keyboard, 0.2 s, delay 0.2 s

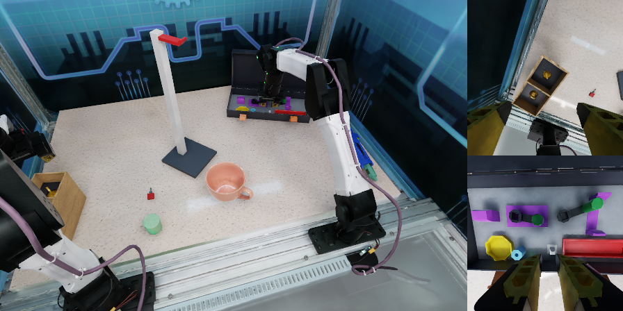R 136 639 829, 0 96 28, 100 2 -9, 23. L -476 466 373, -16 97 20, 80 0 60, 93. Camera 694, 0 75 66, 100 0 0

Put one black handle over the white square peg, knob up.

R> f1
